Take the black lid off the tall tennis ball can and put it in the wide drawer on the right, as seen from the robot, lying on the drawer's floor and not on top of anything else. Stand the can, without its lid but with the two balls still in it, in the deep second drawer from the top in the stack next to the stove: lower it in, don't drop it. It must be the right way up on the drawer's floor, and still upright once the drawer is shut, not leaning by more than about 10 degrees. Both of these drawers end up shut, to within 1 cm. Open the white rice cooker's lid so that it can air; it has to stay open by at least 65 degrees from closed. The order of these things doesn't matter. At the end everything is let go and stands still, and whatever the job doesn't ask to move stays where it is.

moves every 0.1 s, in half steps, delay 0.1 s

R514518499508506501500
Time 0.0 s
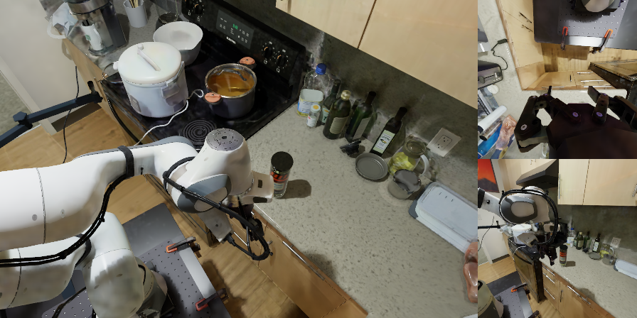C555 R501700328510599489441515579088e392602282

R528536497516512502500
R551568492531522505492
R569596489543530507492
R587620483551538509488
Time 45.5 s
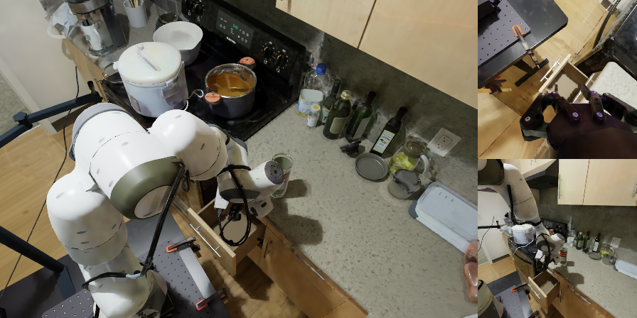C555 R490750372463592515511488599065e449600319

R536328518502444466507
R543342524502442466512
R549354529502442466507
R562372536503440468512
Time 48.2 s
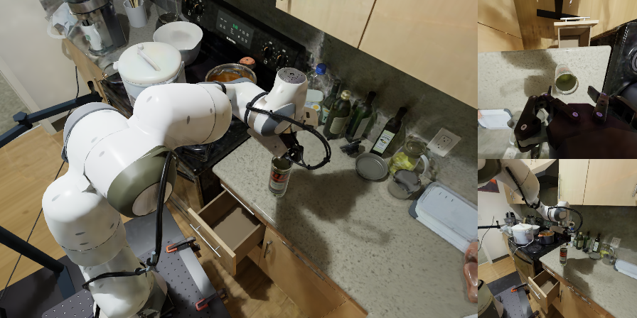C555 R535710396503600502436500577088e449601320

R506502503
hold
R496498498
R494496497
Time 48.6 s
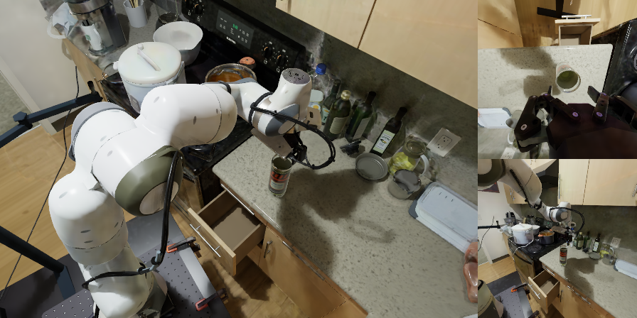C555 R538710397503600502435500576088e451602321

R493496495
R493496495
R493496495
R496496496
R496496496
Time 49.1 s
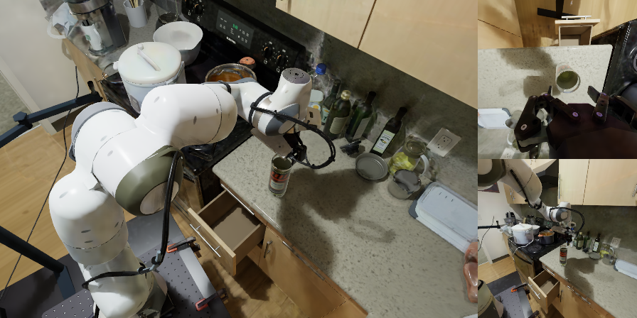C555 R537711397502600502435500576088e451602321

R496496496
R496496496
R498514500
R498532504
R498550504
R500564504
R503570506
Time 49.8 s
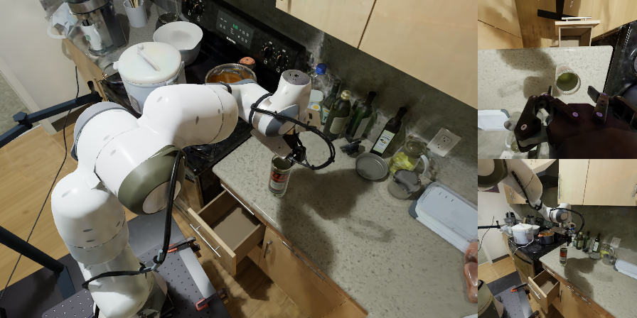C555 R537714397501600501434500575088e453603323

R503570506
R502566504
R502560504504502496500
R502542504504502496500
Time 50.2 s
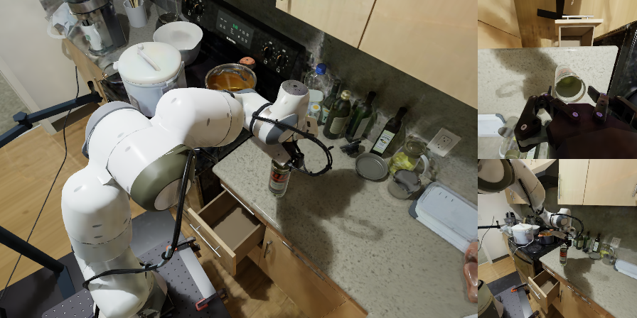C555 R537723397501600501434500575088e456604325

R502526502504502496500
R502514502504502496500
R502506502504502496500
R502506502504502496460
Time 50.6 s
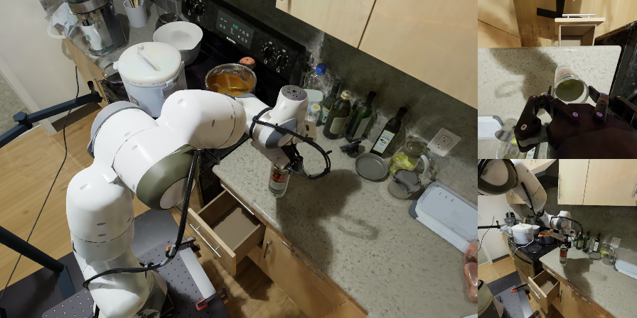C555 R537726397500600501434500575088e457605325

R502506502504502496460
R502506502504502496460
R502506502504502496460
R502506502504502496460
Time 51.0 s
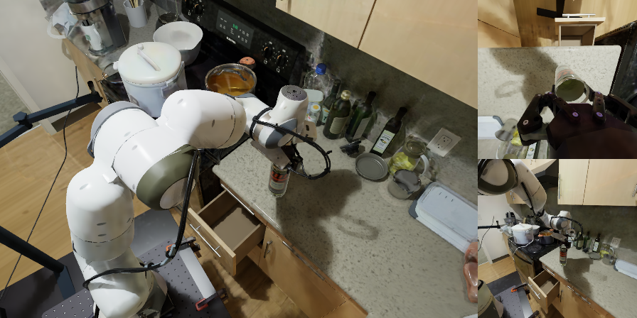C555 R537726397501600501434500575074e457605325

R502506500504502496460
R500506498502502498460
R498506496
R496506496
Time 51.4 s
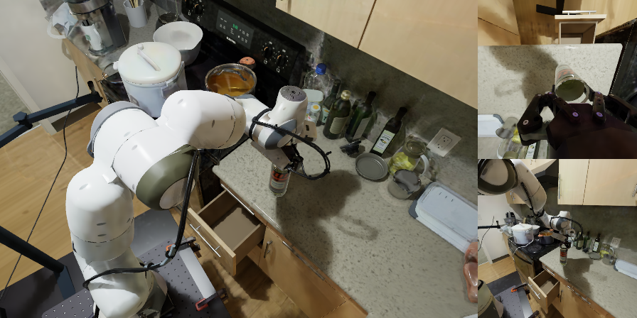C555 R537726398502600502434500575074e457605325

R496506496
R496506496
R496506496
R496506496
R496506496
R496506496
R496506496
R496506496
R496506496
R496506496
R498480496
R498454496
R479434494500508500490
R461414488500512502490
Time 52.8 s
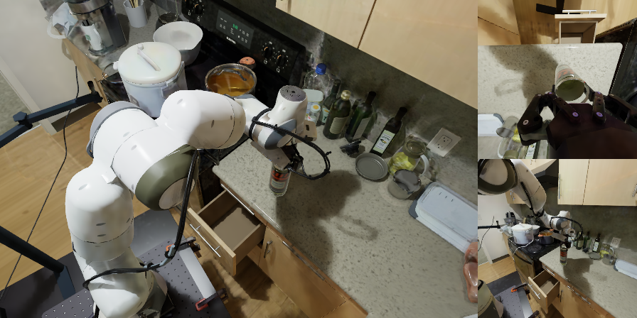C555 R538724398503600503434500575074e455604324

R409426476503524506490
R364444466505532510490
R322464457505540513490
R302476451505544513490
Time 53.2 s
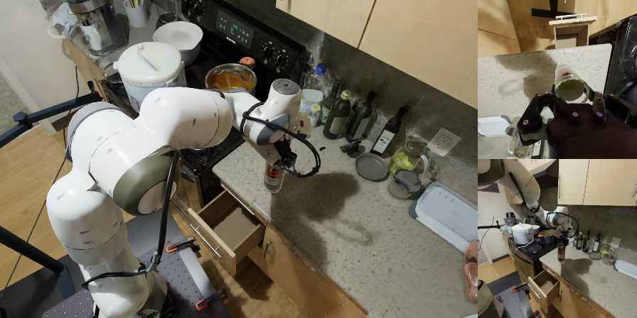C555 R529718396502600504442498581074e448600320

R297478447507546511490
R299478447509546509490
R322508451511544507490
R342540457511540505490
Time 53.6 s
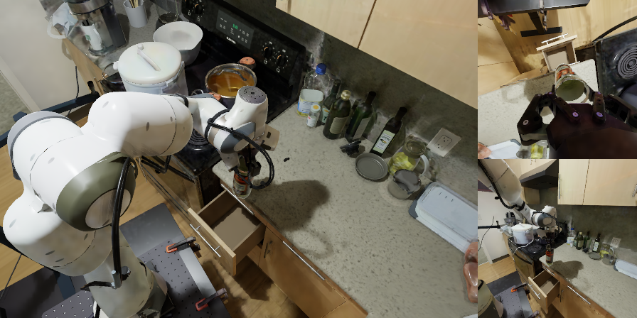C555 R501718390495600506460493591074e433595311

R394590469508528501490
R438630483506518501490
R474654497504512502490
R491670509502508504490
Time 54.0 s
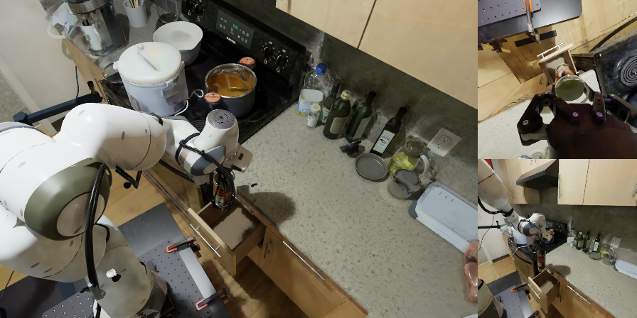C555 R485734383497600509471490595074e429595310

R498680518503506506490
R502686522501506506490
R506690521496504500490
R511692523494504497490
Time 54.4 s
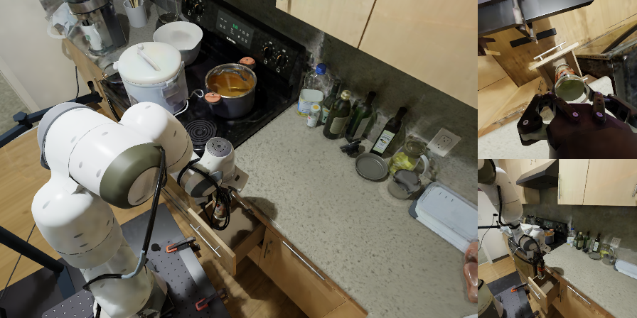C555 R483756383497599510472490595074e444601323

R515694527491504495490
R515696529489504493490
R517698526489504491490
R519700524489504491490
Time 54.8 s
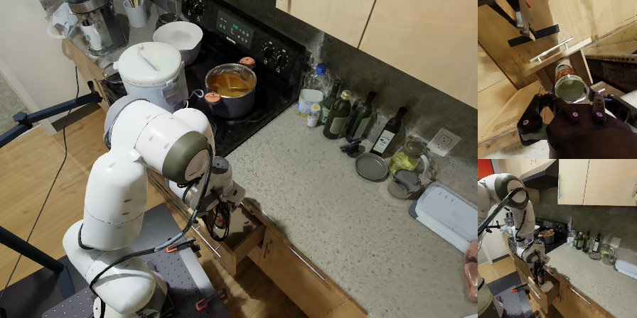C555 R482782383499600506472493596074e460617343

R520698522493504493490
R522694520495504494490
R526672515497504494490
R526652513498504496490
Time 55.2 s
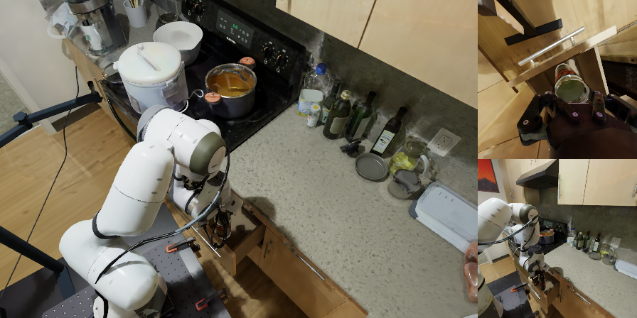C555 R481808384500600503473497596074e466640360

R524616514
R522588516
R522560514
R519544512
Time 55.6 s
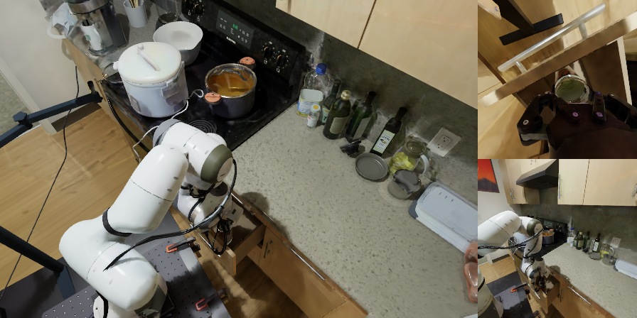C555 R482825384501600503475497597074e469657365

R517536510
R515534508
R513528507
R511520505
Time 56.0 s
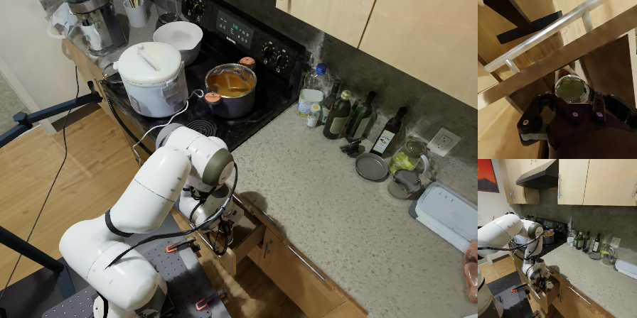C555 R483829385501600503475497597074e470662366

R510514503
R510510503
R510508503
R510508503
R510508503
R510508503
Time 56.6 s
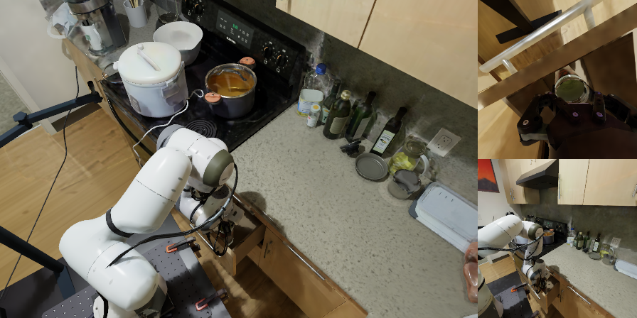C555 R484831385502600503475497597074e470663366

R508508503
R504508502
R500508500
R498508498
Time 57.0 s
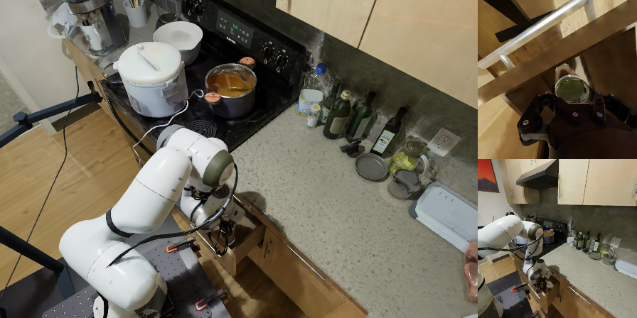C555 R485831386503600503475497597074e470663366

R498508498
R498508498
R498506498
R498506498498498500514
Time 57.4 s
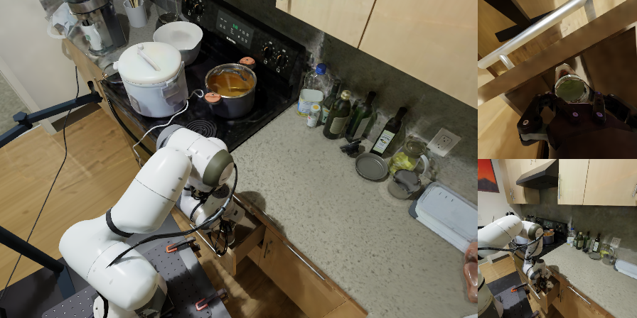C555 R485831386503600503475497597074e470663366

R498506498498498500514
R498508498498498500514
R498506496498500500509
R497502494
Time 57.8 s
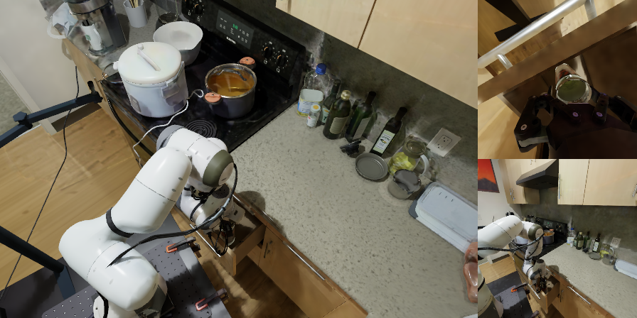C555 R485831386503600503474497596088e469664366

R497498494
R498496496
R500496496
R498496496
R497496494
R497496494
R497468494
R497440494
R494388497496498502500
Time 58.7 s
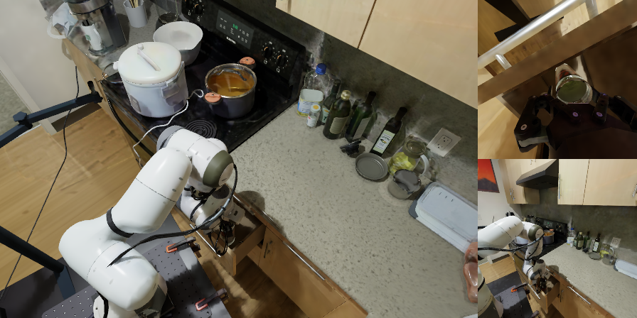C555 R485832386503600503474498597088e469663366

R488342497493498507500
R458322484486494518490
R430316469477490527490
R393356437466484536463
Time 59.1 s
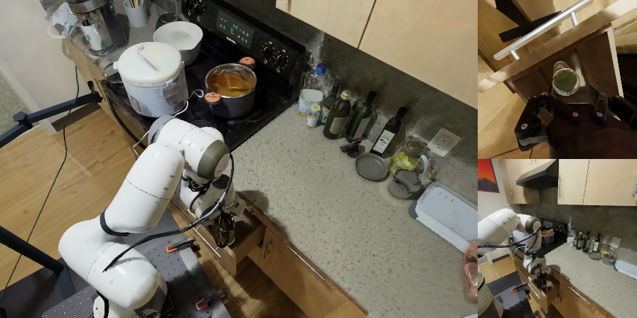C555 R485818389500600501473499596081e466651365

R366398412458478543472
R354440397457476545460e469430475
R358468395456476543460e487466487
R390494409463480534460
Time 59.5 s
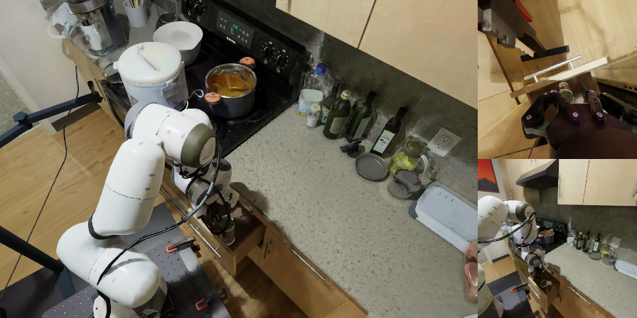C555 R466805380479596482461509592050e459635361

R420510428471486525467
R457538454479494514475
R483562476487498507485
R508562497496502498495
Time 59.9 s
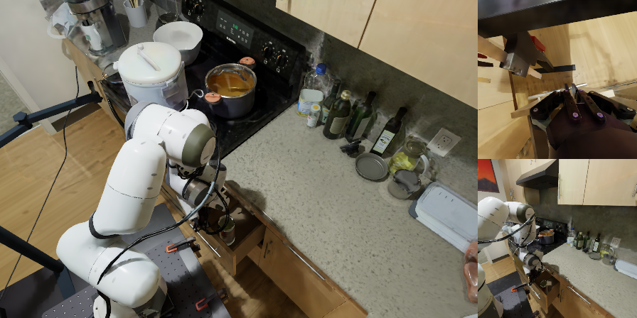C555 R453807371469589468453514587012e459637363

R523552510503506492500
R536532520508508485500
R543514524512510483500
R545502523514512480500
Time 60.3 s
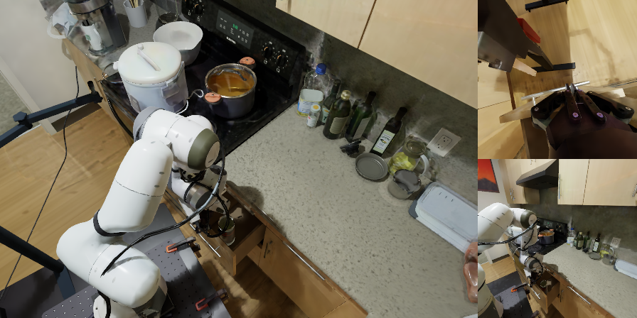C555 R455815373470591470453514587009e461644366

R547496525514514478500
R562494538519516474500
R573492546523518469500
R587490557528520465500
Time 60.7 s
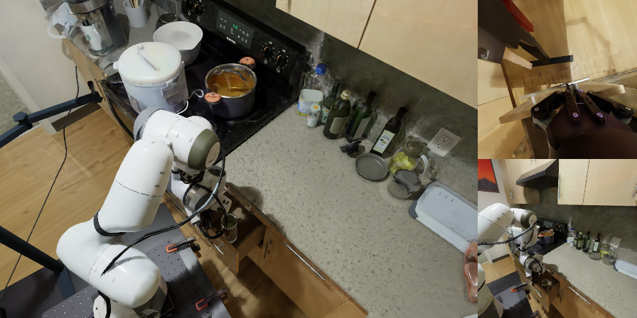C555 R460816378478595479458510590009e461645366

R597488562532522460500
R604488567534524458500
R606486567534524458500
R554482520514522478500
